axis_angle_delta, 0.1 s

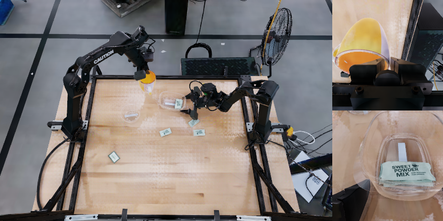R 187 -90 24, 14 85 -50, 99 -16 1, 76. L 302 101 168, -2 -41 -91, 100 1 -3, 7. Camera -302 6 1020, 41 0 -91, 1 -100 0

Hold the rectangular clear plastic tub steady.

right position: 0.0 0.0 0.0; rotation: 0.28 0.79 -0.55 0.1; gripper: 6.2
left position: -3.3 1.7 3.5; rotation: 0.32 0.14 0.94 8.9; gripper: 0.0
